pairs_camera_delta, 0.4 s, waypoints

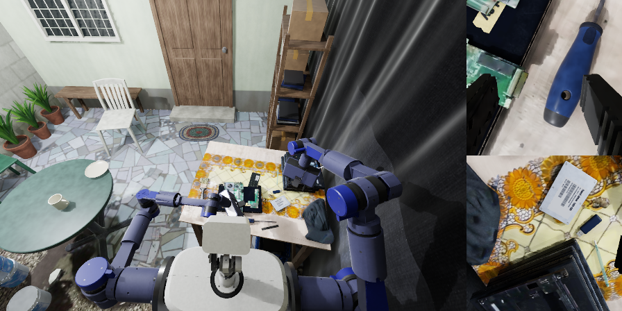R 310 147 1001, 1 67 74, -84 -39 37, 70. L 38 294 1077, 43 43 79, 37 72 -59, 39. Camera 1096, 0 -67 -74

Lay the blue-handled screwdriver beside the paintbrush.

R: position x=+0 y=+0 z=+0 | L: position x=+74 y=+16 z=-11 rotation rx=-3.0 ry=+12.6 rz=+18.6 grip=-1
